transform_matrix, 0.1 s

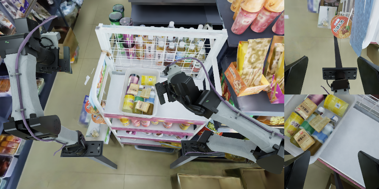R 224 -119 239, 75 37 -55, 45 -89 2, 86. L 274 352 331, 48 0 -88, -2 -100 -1, 87. Camera -158 -13 898, 48 1 -88, 0 -100 -2
right matrix: 0.486 0.453 0.748 0.224 0.266 -0.891 0.367 -0.119 0.833 0.021 -0.554 0.239; gripper: 0.086
left matrix: 0.878 -0.017 0.479 0.274 -0.018 -1.000 -0.003 0.352 0.479 -0.006 -0.878 0.331; gripper: 0.087

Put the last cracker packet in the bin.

right matrix: 0.447 0.475 0.758 0.226 0.240 -0.880 0.409 -0.115 0.862 -0.001 -0.507 0.248; gripper: 0.087
left matrix: 0.878 -0.017 0.478 0.274 -0.018 -1.000 -0.003 0.352 0.478 -0.006 -0.878 0.331
